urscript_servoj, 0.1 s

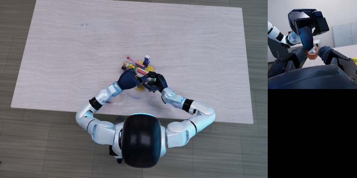R joints -51 -63 75 -21 79 -15 -30, 260 -15 197, -6 97 24, 98 10 -18, 22, tips -16 75 127, -16 105 125, -51 51 54. L joints -30 47 -30 -24 38 -10 9, 253 -2 205, 26 -59 -77, 21 -74 64, 25, tips 2 66 126, 3 98 131, 43 43 56. Camera 31 27 996, 23 1 -97, 3 -100 0
servoj([-0.8921, -1.1063, 1.3077, -0.3649, 1.3704, -0.2579, -0.5281]) # right
rq_move(196) # right
set_thumb([-0.016, 0.075, 0.127]) # right
set_index([-0.016, 0.105, 0.125]) # right
set_middle([-0.051, 0.051, 0.054]) # right
servoj([-0.5272, 0.8251, -0.5165, -0.4252, 0.6700, -0.1667, 0.1521]) # left
rq_move(188) # left
set_thumb([0.002, 0.066, 0.126]) # left
set_index([0.003, 0.098, 0.131]) # left
set_middle([0.043, 0.043, 0.056]) # left

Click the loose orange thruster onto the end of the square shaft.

servoj([-0.8900, -1.1066, 1.3064, -0.3671, 1.3716, -0.2569, -0.5212]) # right
rq_move(255) # right
set_middle([-0.051, 0.051, 0.053]) # right
servoj([-0.5155, 0.8479, -0.4986, -0.4464, 0.6508, -0.1558, 0.1481]) # left
rq_move(153) # left
set_thumb([0.003, 0.064, 0.127]) # left
set_index([0.003, 0.099, 0.132]) # left
